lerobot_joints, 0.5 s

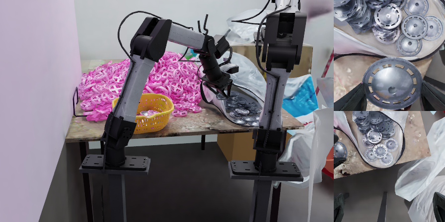R joints -14 78 99 -85 -6 -12, 274 -280 306, 44 -1 -90, -1 -100 1, 98. L joints -43 117 98 -43 5 7, 361 -127 126, 29 -39 -87, -78 -62 2, 57. Camera -869 18 554, 92 6 -38, 6 -100 1
{"right_j1.pos": -13.9, "right_j2.pos": 78.1, "right_j3.pos": 99.0, "right_j4.pos": -85.1, "right_j5.pos": -5.7, "right_j6.pos": -11.9, "right_grip.pos": 100, "left_j1.pos": -43.0, "left_j2.pos": 116.6, "left_j3.pos": 98.4, "left_j4.pos": -42.7, "left_j5.pos": 5.1, "left_j6.pos": 7.1, "left_grip.pos": 58}

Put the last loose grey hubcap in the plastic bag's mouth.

{"right_j1.pos": -13.9, "right_j2.pos": 78.1, "right_j3.pos": 99.0, "right_j4.pos": -85.1, "right_j5.pos": -5.7, "right_j6.pos": -11.9, "right_grip.pos": 100, "left_j1.pos": -48.1, "left_j2.pos": 131.8, "left_j3.pos": 115.7, "left_j4.pos": -39.9, "left_j5.pos": 0.8, "left_j6.pos": 1.7, "left_grip.pos": 55}
